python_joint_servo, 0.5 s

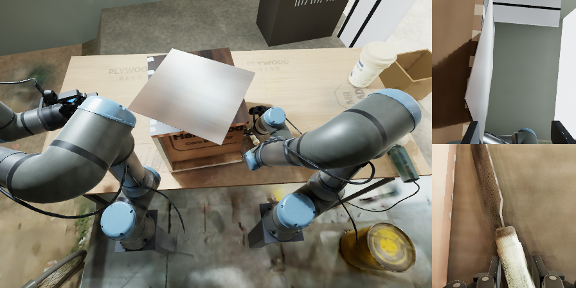R joints -61 -97 -146 -7 88 21, 431 -232 18, 34 12 -93, 14 -99 -8, 34. L joints -21 -86 -105 -169 51 84, 336 332 418, 32 -95 1, 9 4 100, 74. Camera -162 -15 1014, 48 -3 -88, -6 -100 0
right.servo_j([-1.064, -1.694, -2.556, -0.115, 1.535, 0.369])
right.gripper.move(0.034)
left.servo_j([-0.372, -1.497, -1.825, -2.956, 0.893, 1.474])
left.gripper.move(0.074)

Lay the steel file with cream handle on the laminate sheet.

right.servo_j([-1.050, -1.692, -2.575, -0.083, 1.501, 0.358])
